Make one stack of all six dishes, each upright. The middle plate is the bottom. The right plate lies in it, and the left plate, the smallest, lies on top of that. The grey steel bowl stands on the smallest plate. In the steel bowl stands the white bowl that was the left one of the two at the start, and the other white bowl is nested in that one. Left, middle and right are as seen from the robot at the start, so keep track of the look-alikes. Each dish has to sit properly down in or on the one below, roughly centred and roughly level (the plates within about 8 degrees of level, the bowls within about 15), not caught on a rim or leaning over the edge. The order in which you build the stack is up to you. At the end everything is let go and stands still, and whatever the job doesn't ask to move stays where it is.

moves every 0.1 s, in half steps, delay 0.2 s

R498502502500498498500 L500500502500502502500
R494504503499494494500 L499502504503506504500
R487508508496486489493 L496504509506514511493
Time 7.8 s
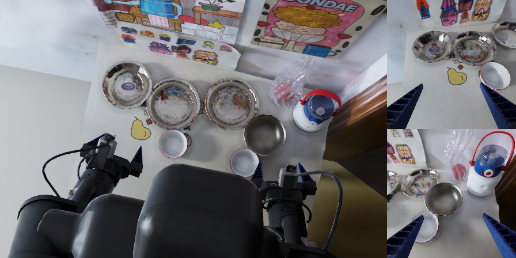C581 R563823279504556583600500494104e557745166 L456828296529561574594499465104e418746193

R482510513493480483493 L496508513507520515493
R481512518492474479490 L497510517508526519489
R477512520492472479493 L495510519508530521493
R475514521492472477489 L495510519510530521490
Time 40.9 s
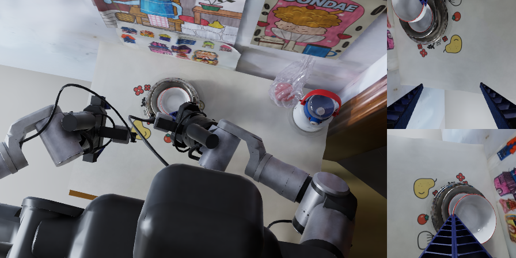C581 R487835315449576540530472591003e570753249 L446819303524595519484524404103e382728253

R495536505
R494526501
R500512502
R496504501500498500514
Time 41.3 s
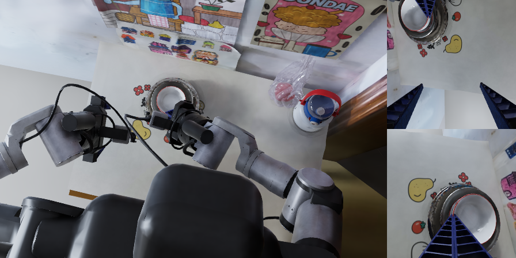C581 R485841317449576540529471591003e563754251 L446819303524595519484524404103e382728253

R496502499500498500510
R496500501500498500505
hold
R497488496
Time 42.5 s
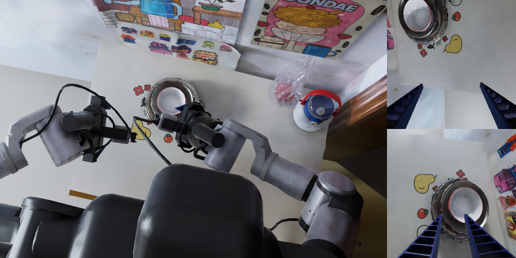C581 R492833313449576540529472591046e575751249 L446819303524595519484524404103e382728253

R556468484500498500520
R548470485500500500510
R558458483500500502516
R573446478500500502515
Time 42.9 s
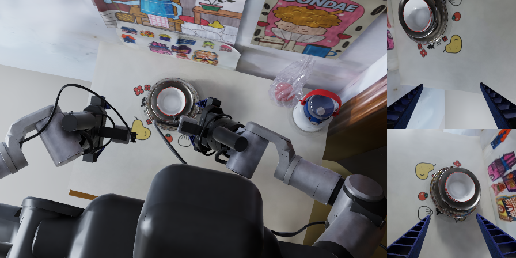C581 R504828310449576540528471592082e587745246 L446819303524595519484524404103e382728253

R561456487502500500514
R531470490500498500507
R511486494
R504494499
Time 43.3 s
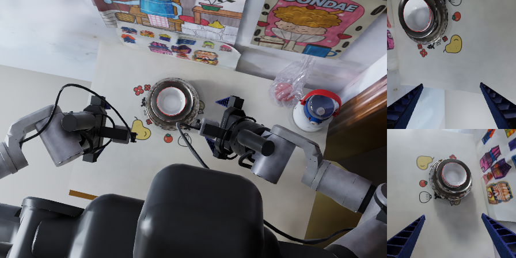C581 R517819307449576540529472592101e598737242 L446819303524595519484524404103e382728253

hold
hold
hold
hold
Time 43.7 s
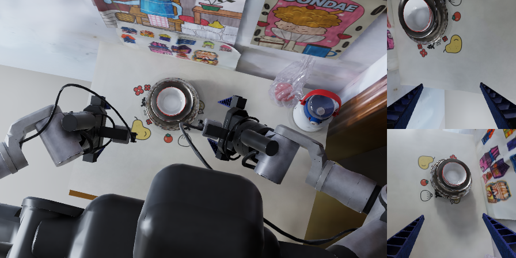C581 R518818307449577539528472592102e600736242 L446819303524595519484524404103e382728253

hold
hold
hold
hold
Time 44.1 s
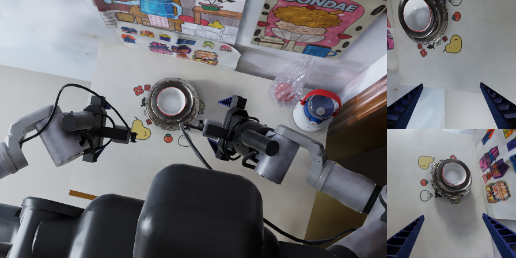C581 R518818307449576539528472592102e600735242 L446819303524595519484524404103e382728253

hold
hold
hold
hold
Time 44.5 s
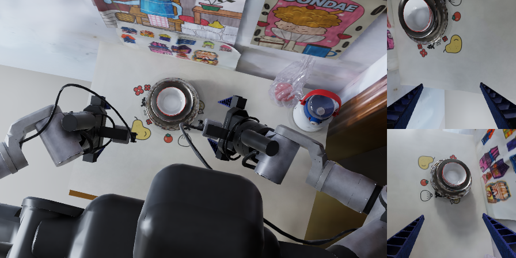C581 R518818307449576539528472592102e600735242 L446819303524595519484524404103e382728253

hold
hold
hold
hold
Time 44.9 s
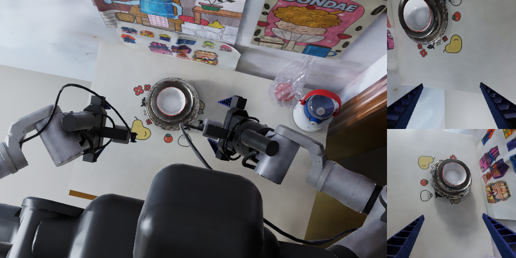C581 R518818307449576539528472592102e600735242 L446819303524595519484524404103e382728253

done
